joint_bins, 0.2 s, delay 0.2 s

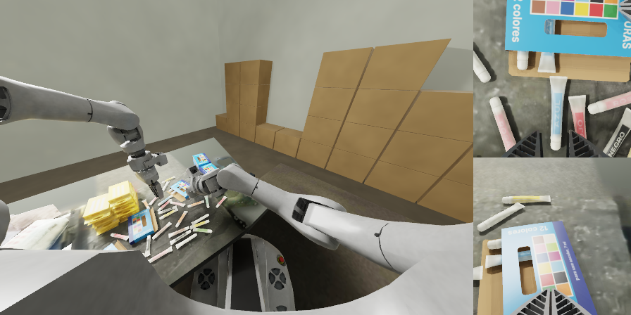R joints -45 -2 -61 -87 55 -50 -30, 303 283 33, 55 54 -63, 70 -71 0, 0. L joints -34 59 138 -88 -80 63 -24, 239 410 56, 4 -2 -100, -51 -86 0, 21. Base. Camera -238 25 554, 86 0 -51, 0 -100 0

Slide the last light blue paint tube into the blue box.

128 128 128 128 128 128 128 0 124 126 137 128 123 128 128 48 128 128 128
